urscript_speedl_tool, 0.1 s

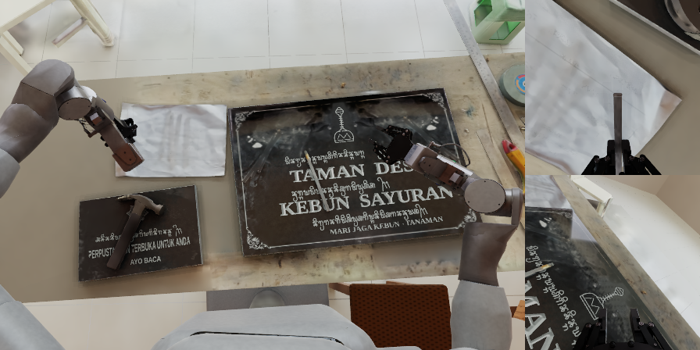R 265 738 299, -66 38 65, 49 -44 75, 28. L -369 797 313, 1 100 0, -79 1 -61, 8. Camera 855, -2 96 26, 100 2 0

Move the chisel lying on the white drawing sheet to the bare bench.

speedl(in_tool([0.022, -0.046, 0.019, 0.45, -0.01, -0.59]), a=5) # right
rq_move(153) # right
speedl(in_tool([-0.076, 0.108, 0.000, -0.01, -0.09, 0.08]), a=5) # left
rq_move(255) # left
